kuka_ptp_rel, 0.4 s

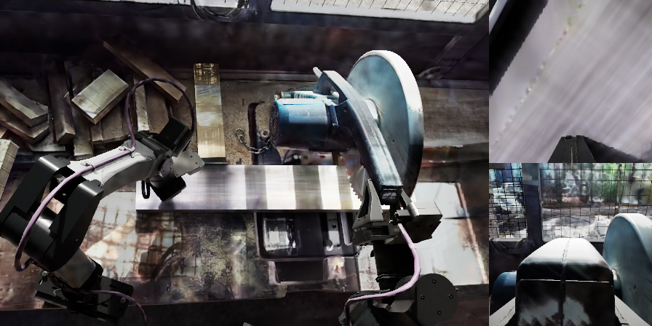R joints -26 40 40 5 -47 4, 281 -231 400, 93 36 6, 36 -93 0, 38. L joints -14 95 49 -37 3 20, 277 151 43, 11 -8 -99, -57 -82 1, 0. Camera -10 -6 968, 41 0 -91, 30 -95 13

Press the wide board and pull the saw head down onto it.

R: PTP_REL {A1 9.76, A2 13.08, A3 20.54, A4 -16.08, A5 9.99, A6 -5.16}
R: GRIP(0.0)
